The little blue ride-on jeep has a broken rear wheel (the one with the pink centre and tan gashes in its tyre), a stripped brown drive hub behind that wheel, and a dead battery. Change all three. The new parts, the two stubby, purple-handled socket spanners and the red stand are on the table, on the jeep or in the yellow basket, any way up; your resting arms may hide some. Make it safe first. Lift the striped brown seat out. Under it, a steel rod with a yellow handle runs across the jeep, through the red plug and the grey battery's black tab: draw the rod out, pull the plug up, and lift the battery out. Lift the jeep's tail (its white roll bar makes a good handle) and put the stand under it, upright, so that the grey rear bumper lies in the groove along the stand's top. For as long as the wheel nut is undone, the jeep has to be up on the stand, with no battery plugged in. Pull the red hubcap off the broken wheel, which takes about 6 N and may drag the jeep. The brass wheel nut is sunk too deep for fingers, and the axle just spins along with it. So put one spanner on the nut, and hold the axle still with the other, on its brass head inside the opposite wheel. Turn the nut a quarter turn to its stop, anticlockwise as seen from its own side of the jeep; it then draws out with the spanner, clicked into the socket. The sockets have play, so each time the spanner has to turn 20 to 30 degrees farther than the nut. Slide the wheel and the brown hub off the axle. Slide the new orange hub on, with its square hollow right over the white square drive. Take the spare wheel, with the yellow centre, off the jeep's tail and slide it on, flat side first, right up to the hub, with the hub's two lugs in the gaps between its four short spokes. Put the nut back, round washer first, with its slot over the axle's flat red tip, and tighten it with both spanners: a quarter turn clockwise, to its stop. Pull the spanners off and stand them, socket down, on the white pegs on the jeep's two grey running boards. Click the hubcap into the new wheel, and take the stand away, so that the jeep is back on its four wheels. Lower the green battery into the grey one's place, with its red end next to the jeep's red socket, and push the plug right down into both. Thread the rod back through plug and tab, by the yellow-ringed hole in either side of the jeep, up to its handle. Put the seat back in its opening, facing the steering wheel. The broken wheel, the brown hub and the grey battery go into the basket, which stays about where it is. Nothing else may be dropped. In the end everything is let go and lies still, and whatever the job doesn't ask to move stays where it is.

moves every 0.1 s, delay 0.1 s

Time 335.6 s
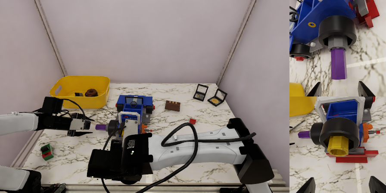C540 R485620328485562577598518505071 L436639361574559533493555417052

R505502502502500497500 L499498502
R504501502 L500498502
R503501502 L500498502
R503501502 L500498502
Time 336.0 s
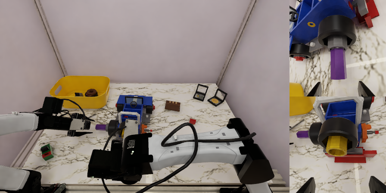C540 R486620328486562577598517505071 L436639361574559533493555417052

R503501502 L500498502
R503501502 L500497502
R503501502 L500497502
R503501502 L500497502
R502501501 L500497502
L500497502
L500497502
L500497502
